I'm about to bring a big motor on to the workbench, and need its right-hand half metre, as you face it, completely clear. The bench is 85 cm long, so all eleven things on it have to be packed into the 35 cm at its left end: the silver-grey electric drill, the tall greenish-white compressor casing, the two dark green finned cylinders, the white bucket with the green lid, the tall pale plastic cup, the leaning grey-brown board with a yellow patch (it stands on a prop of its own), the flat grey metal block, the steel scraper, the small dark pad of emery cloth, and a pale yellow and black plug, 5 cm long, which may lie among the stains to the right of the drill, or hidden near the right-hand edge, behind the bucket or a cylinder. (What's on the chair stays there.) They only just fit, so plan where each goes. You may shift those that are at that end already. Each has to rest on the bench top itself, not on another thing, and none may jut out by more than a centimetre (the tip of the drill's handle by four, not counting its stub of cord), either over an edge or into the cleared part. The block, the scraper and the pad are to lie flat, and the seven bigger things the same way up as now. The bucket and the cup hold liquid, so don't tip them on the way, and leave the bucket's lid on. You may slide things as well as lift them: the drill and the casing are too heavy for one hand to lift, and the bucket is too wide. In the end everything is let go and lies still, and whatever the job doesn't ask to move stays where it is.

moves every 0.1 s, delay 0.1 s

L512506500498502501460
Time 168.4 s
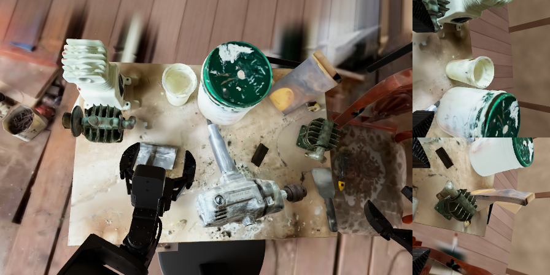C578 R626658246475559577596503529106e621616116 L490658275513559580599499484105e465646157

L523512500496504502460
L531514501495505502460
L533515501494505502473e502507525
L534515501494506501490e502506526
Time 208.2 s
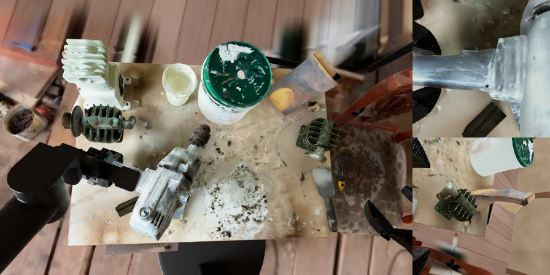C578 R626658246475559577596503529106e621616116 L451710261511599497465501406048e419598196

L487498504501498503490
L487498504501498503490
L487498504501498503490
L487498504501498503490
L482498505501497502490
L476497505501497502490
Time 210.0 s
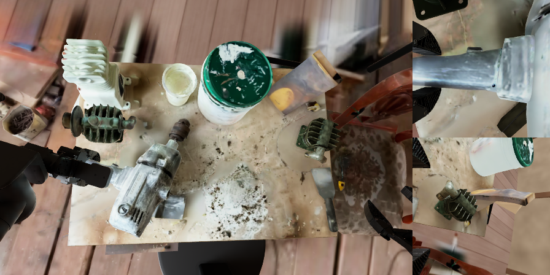C578 R626658246475559577596503529106e621616116 L433710262511599497471501404048e418595194

L472497495500493503490
L474498494501493503490
L475498492500493503490
L476498491500492503490
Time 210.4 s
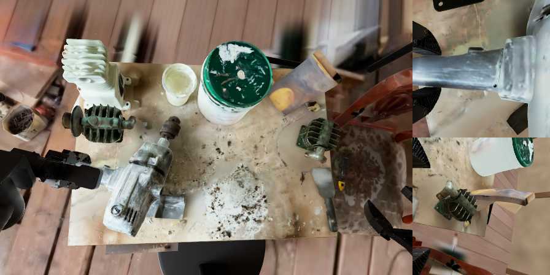C578 R626658246475559577596503529106e621616116 L428709259511599498478501402048e417593192

L478498489500491502490
L480498487500491502490
L482498486500492503490
L484498486500492503490
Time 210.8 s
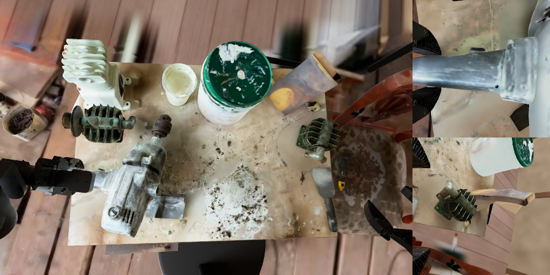C578 R626658246475559577596503529106e621616116 L424710254511599500488501401048e416590190

L487497487500492502490
L490496488500492502490
L491496488500491502490
L492496488500491502490
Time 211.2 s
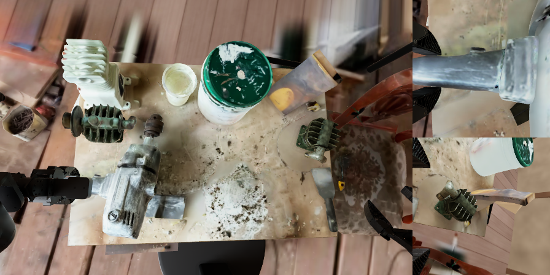C578 R626658246475559577596503529106e621616116 L422710248510599500499500400048e415587186

L493496489500492502490
L494496490500492501490
L496497490501492501490
L498497491501492502490
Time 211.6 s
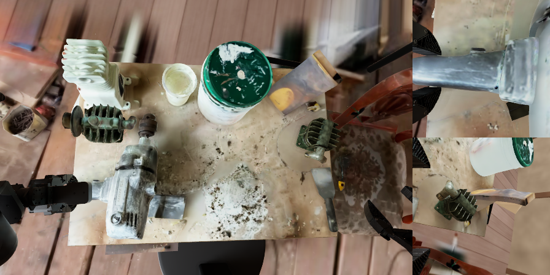C578 R626658246475559577596503529106e621616116 L423710243510599501509500400048e415583184

L497497495500495502490
L498496497500496501490
L500497497501495500490
L501497497501495500490
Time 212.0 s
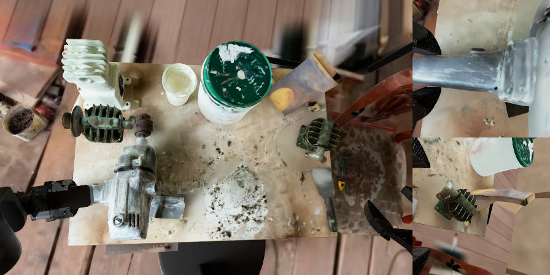C578 R626658246475559577596503529106e621616116 L423710240509600501516500401048e415581183

L500497499501497500490
L501497499501497500490
L503497499501496500490
L503497499500497500490
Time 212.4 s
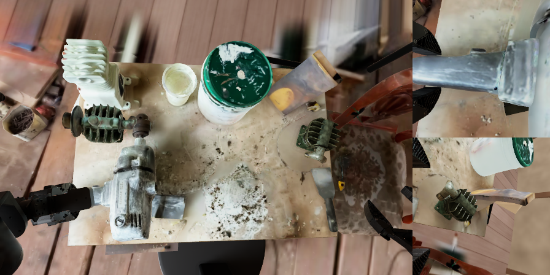C578 R626658246475559577596503529106e621616116 L424709238509600502520500402048e415580182

L503498501
L502498502
L502498502
L502498502
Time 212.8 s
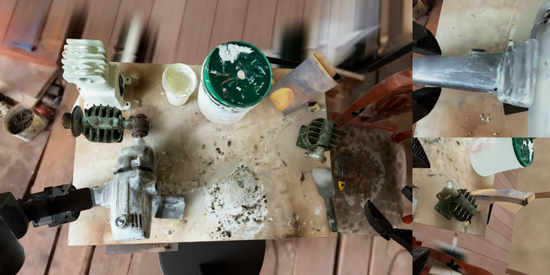C578 R626658246475559577596503529106e621616116 L424709238508600502521500402048e415580182

L502498502
L502498502
L502498502
L502498503
L501498503
L501499503
L501499503
L501499503
L501499502
L501499502
L501499502
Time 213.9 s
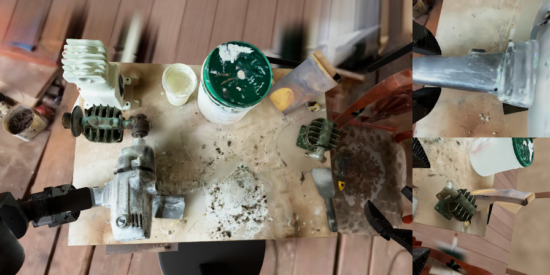C578 R626658246475559577596503529106e621616116 L424709238509600501522499402048e415579181

L501499502
L501499502
L501500502
L501500502
L501500502
L504499501501498500490
L507498499501497500490
L509498498501497500490
L510500497501497500490
L511501496500497500490
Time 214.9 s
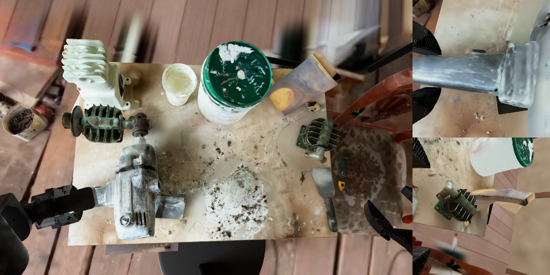C578 R626658246475559577596503529106e621616116 L426708237508600502527500404048e415578181

L511501496500497500490
L511500495500496500490
L510500495500496500490
L506501496
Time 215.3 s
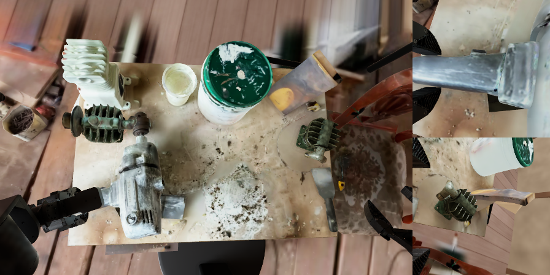C578 R626658246475559577596503529106e621616116 L430708235508600503533500405048e415578181

L505501496500499500490
L506501495500498500490
L506501495500497500490
L506501495500497500490
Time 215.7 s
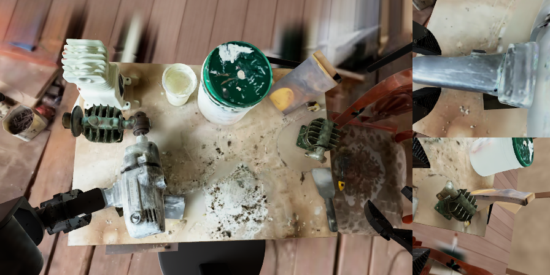C578 R626658246475559577596503529106e621616116 L432708234508600503536500407048e415578181

L506501495500497500490
L503501496
L501501498
hold
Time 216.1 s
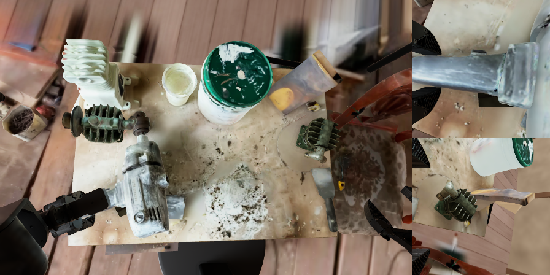C578 R626658246475559577596503529106e621616116 L433708233508600504538500408048e415578180

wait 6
L495500498
L491500497
L487500496500498500490
L484500496
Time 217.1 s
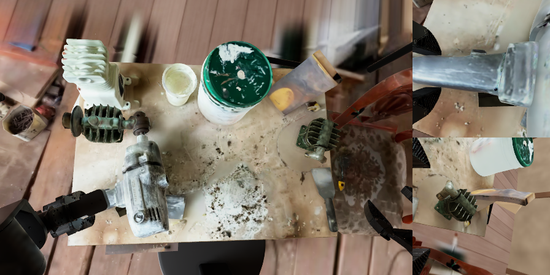C578 R626658246475559577596503529106e621616116 L433708233510599505538500407048e415577180

L483500496499498502490
L482501495499498503490
L480501494499497503490
L480501494499497503490
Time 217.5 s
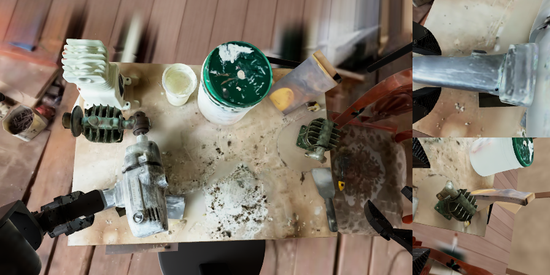C578 R626658246475559577596503529106e621616116 L433708234512599505538500408048e415577180

L480502494498498504490
L481503494498498504490
L485504495498498504490
L488504496498498504490
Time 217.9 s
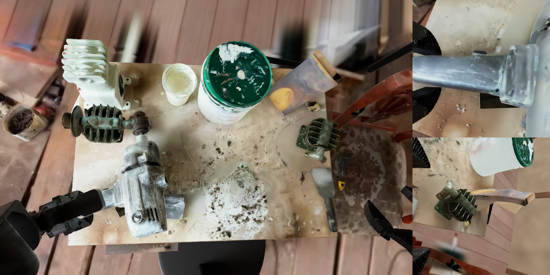C578 R626658246475559577596503529106e621616116 L432708234511599505538500408048e415577180

L488504496499498503490
L487504495499498503525
L487504495499498503525
L489504495499499503522
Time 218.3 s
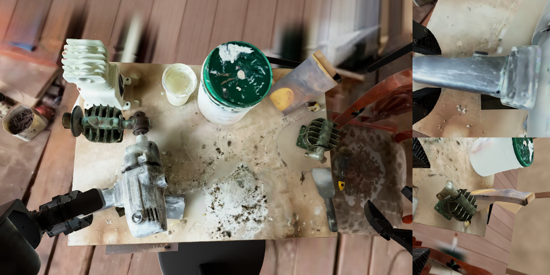C578 R626658246475559577596503529106e621616116 L430709234509599505540501408062e415577180

L494503495499499501510
L495502494
L496502495
L497501497
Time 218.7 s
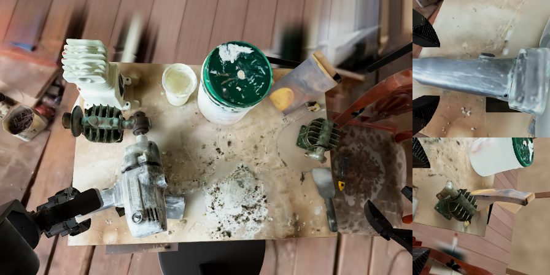C578 R626658246475559577596503529106e621616116 L429709233508600504540501408072e415577180

L498501499
hold
hold
hold
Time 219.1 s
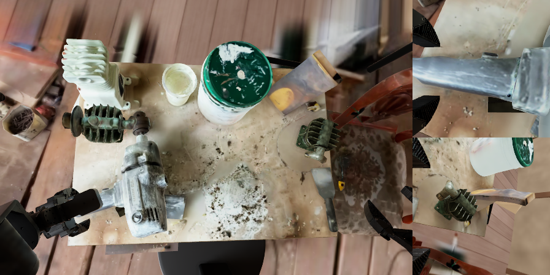C578 R626658246475559577596503529106e621616116 L429709233508600504540501409072e415576179

hold
L503482503
L506463507501499498500
L512458520504498496500
L517463526505497495500
L521472528505497495533
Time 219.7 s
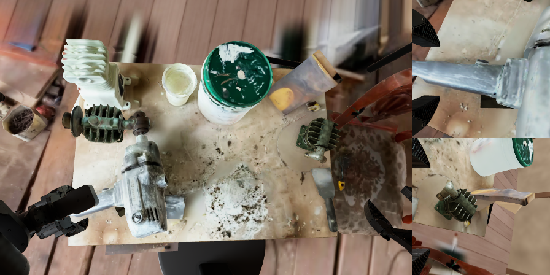C578 R626658246475559577596503529106e621616116 L433696237513599507544500410072e415571177

L520478529506497495533
L521483529506497494526
L521484530506496494511
L522486531506496494500
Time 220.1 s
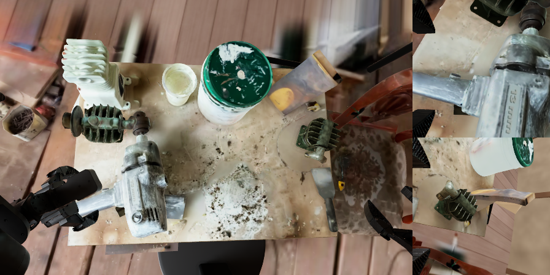C578 R626658246475559577596503529106e621616116 L441689248520597514549503413106e415571177

L522487531506497494500
L522488531505496494500
L520488531506496494500
L521487532506496494500
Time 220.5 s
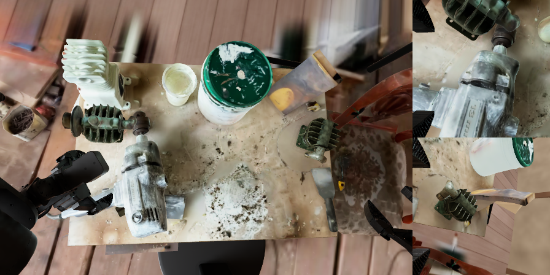C578 R626658246475559577596503529106e621616116 L451685259528594522554504416105e415575180

L520487531506496494500
L521487532506496494500
L521487531506496494500
L521487531506496494500
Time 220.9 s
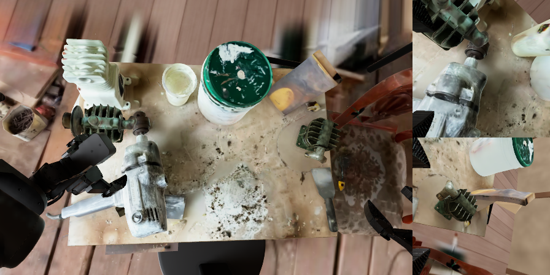C578 R626658246475559577596503529106e621616116 L460680271534589530560504420105e415579184

L520488530505496494500
L521490531505496494500
L521492531506495494500
L521494531506495493500
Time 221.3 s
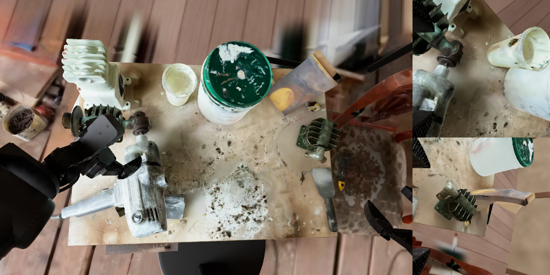C578 R626658246475559577596503529106e621616116 L468677282540583539565504425105e416584189

L522495531506496493500
L521495531506496494500
L522495531505496493500
L522495531505495493500
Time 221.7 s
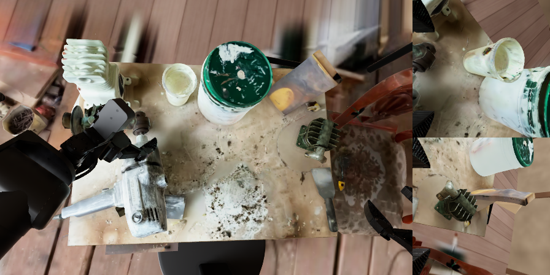C578 R626658246475559577596503529106e621616116 L478676294545576547570502429105e417590195

L521496531506495494500
L513497518504498496500e505516506
L511500514502498497500e505516505
L511500517502497497500
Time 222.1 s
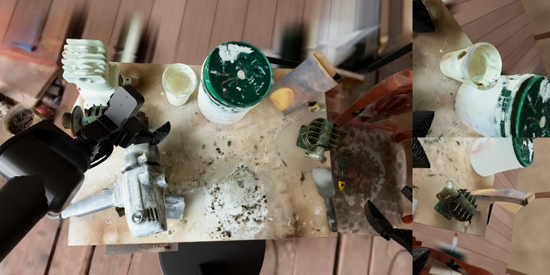C578 R626658246475559577596503529106e621616116 L484675303547570553574502433105e420596200

L514499518503498496500
L507499511502498498500
L505501509501499499500
L506501509501499498500
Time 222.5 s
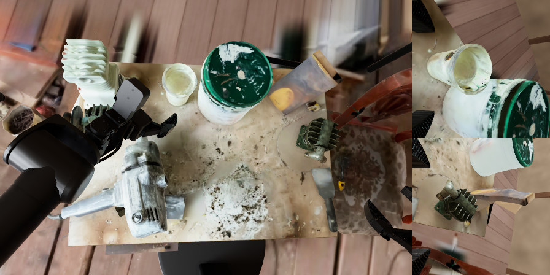C578 R626658246475559577596503529106e621616116 L488676307548567556576500435105e422600202

L507501510
L505500508502499499500
L504500507
L503501506
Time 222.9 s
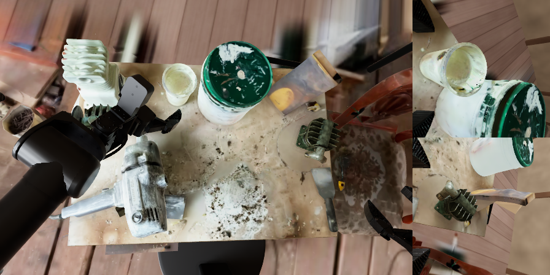C578 R626658246475559577596503529106e621616116 L491676311549565558576500435105e423603204

L504501506501499499500
L504500507
L503500505
L501499503
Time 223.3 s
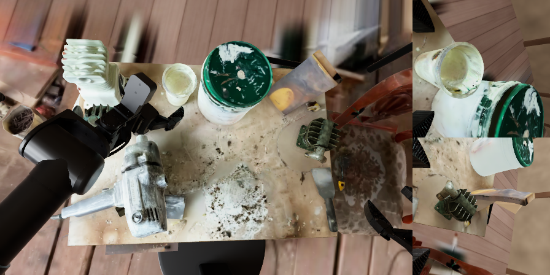C578 R626658246475559577596503529106e621616116 L492677312549565558577499436105e424604205

L499498502
L499498502
L499498502
L499498502
L500498502
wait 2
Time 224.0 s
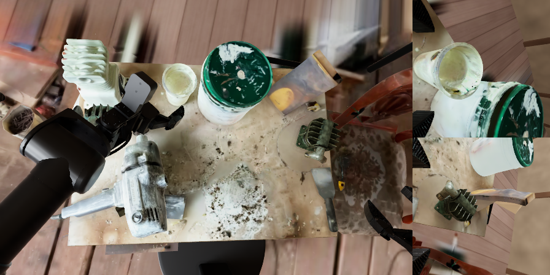C578 R626658246475559577596503529106e621616116 L492677313549565559577500436105e425605206

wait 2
L506507507
L511515514
L515520517
L514521518
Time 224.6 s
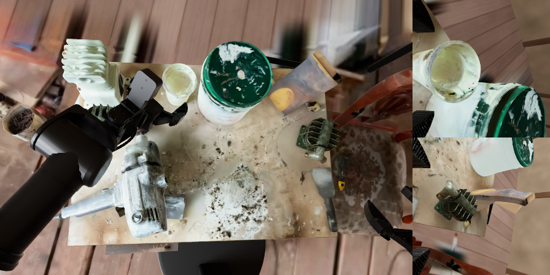C578 R626658246475559577596503529106e621616116 L496682318549564559577500436105e429609210

L514519517
L513518516
L508510509
L505508506
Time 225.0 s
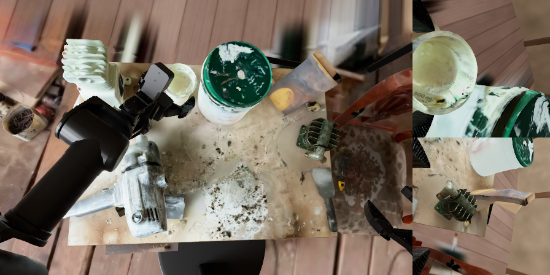C578 R626658246475559577596503529106e621616116 L501688323549565559577500436105e435614216

L505508508
L506507505
L503503503
L501501501500500499460
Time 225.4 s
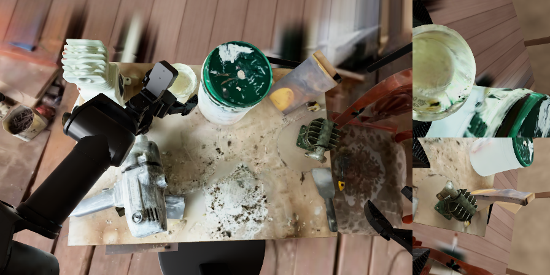C578 R626658246475559577596503529106e621616116 L502691326549565559577500436105e437616217

L501500500500500499460
L500501499500500500460
L500502499500500500460
L500502499500500500460
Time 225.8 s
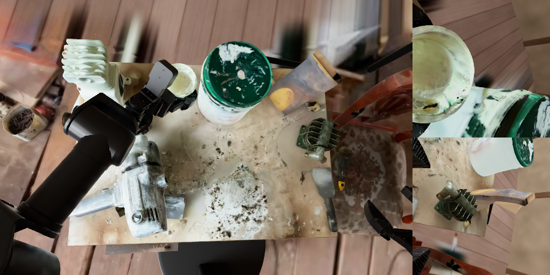C578 R626658246475559577596503529106e621616116 L502690326549564559577500436082e438616218

L500501499500500500460
L500501499500500500460
L500497499
L500492499
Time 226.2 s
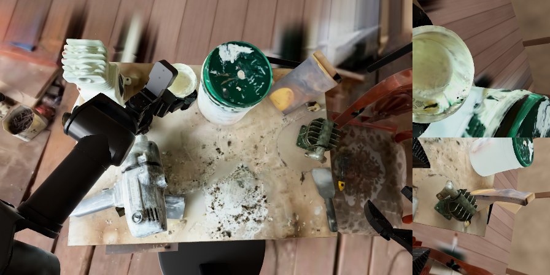C578 R626658246475559577596503529106e621616116 L502690326549564559577500436082e437616217

L500484499
L502476502
L503478507
L503483508
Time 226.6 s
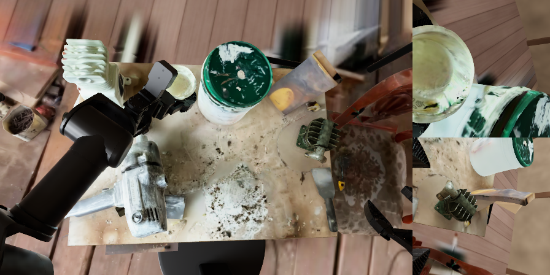C578 R626658246475559577596503529106e621616116 L502687324549565558577499436082e436614217

L502490505
L502491505
L502491505
L502491505
L501493504
L501495503
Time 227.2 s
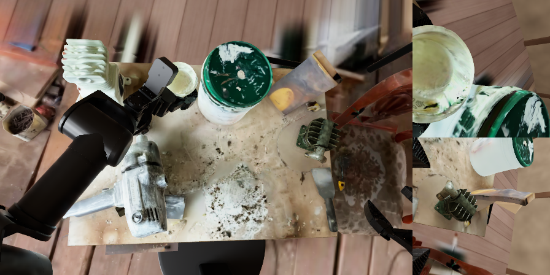C578 R626658246475559577596503529106e621616116 L502685325549564559577500436082e436614217

L500498501
hold
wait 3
L496492491
L491485482
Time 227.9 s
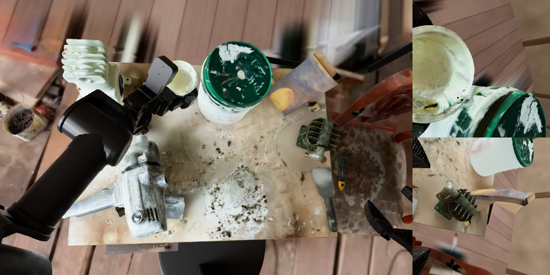C578 R626658246475559577596503529106e621616116 L502683324549564559577500436082e434612215

L486483477
L487484474
L487483474
L487483474499501500490
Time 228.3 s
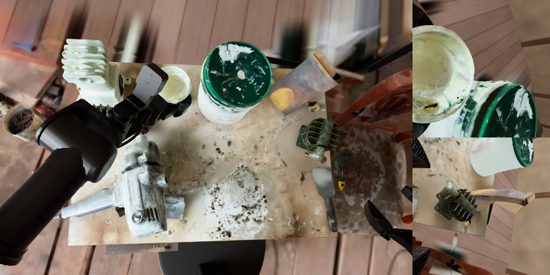C578 R626658246475559577596503529106e621616116 L496675315549564559577500436082e426605208

L487482474
L488482474
L488482474
L487483474500501501490
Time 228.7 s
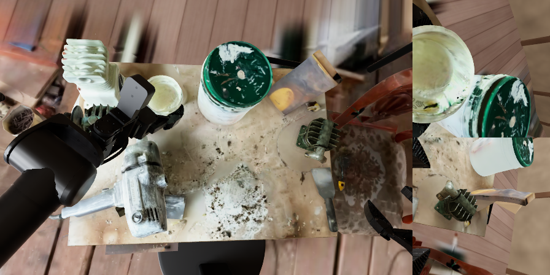C578 R626658246475559577596503529106e621616116 L491667305550564559576499436082e420596199

L486483474
L487483473
L487483473
L487484473
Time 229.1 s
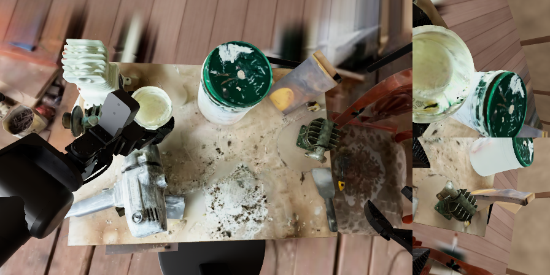C578 R626658246475559577596503529106e621616116 L485658295550564559576500435082e416584189

L486487472499501500490
L485490470
L484493469
L484495468
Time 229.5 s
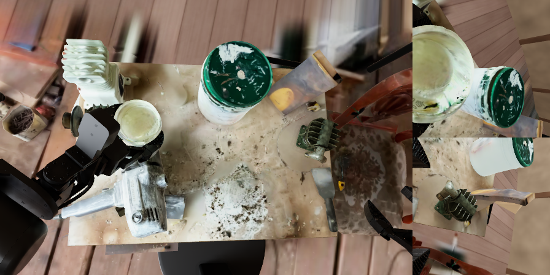C578 R626658246475559577596503529106e621616116 L479651285551563559575500434082e415570180

L484498467498501500490e507462481
L483499467e509464483
L482501467
L482501467
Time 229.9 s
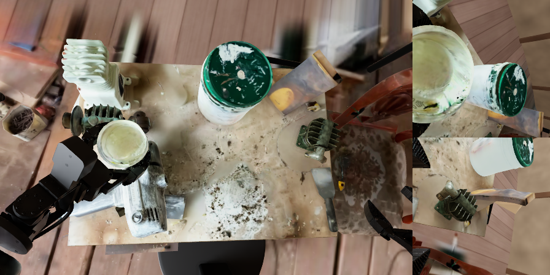C578 R626658246475559577596503529106e621616116 L473649273551563558575500433082e418557171

L482503467499500500490
L482504467
L482506467
L482507467499500501490
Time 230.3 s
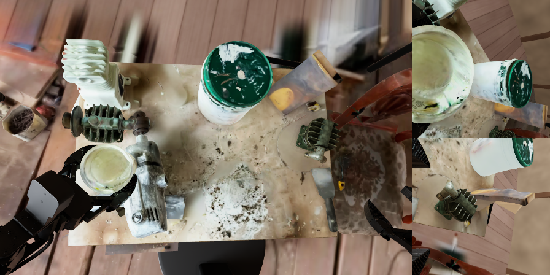C578 R626658246475559577596503529106e621616116 L466649260552563558574500433082e422548164

L482510468
L481512469
L481515469498500500490
L481516469
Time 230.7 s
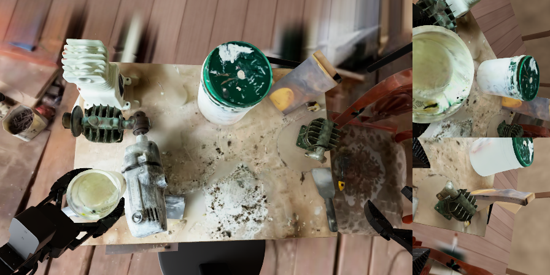C578 R626658246475559577596503529106e621616116 L460652248553564557573500432082e424546160

L481518470
L481519470
L483521471
L484523472
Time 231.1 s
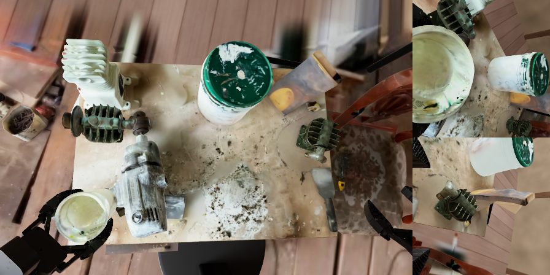C578 R626658246475559577596503529106e621616116 L454659237553564556573500432082e424548159

L485525474499500500490
L485527475
L486529477
L487531478
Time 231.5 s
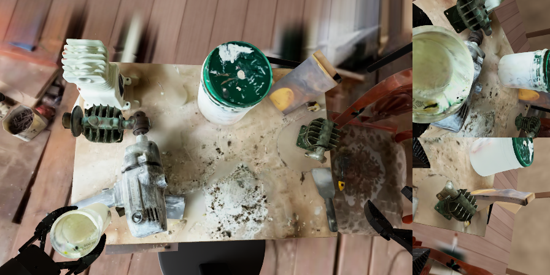C578 R626658246475559577596503529106e621616116 L449668229553563556573500431082e421555160

L491534484
L494533489e490525516
L497522493e493516513
L497519492
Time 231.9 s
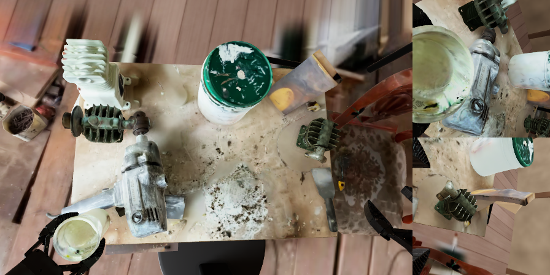C578 R626658246475559577596503529106e621616116 L447679226553563556573500431082e417563164

L497519494
L498519495
L498515496
L498512496
